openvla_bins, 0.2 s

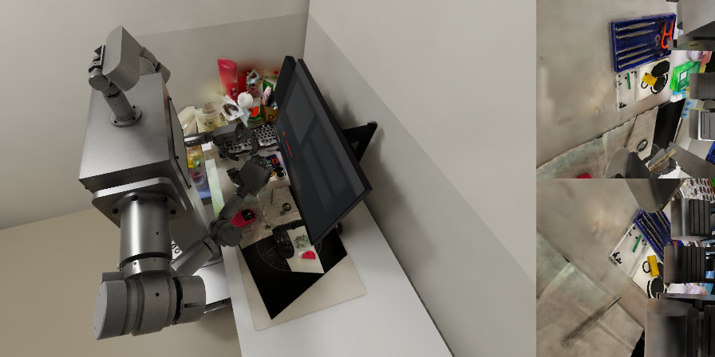R -57 -20 1070, -3 10 99, -88 47 -8, 5, tips -62 -83 121, -60 -94 119, -34 -105 112, -6 -90 64. L -99 -98 1090, 33 91 25, 89 -39 25, 47, tips -58 82 129, -64 135 124, -42 160 128, -11 105 32. Camera 973, 0 -57 -82

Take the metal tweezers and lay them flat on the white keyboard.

128 128 128 128 128 128 9 128 128 128 128 128 128 128 128 128 128 128 128 130 131 127 128 128 128 72 128 131 125 130 124 126 130 124 127 128 128 128
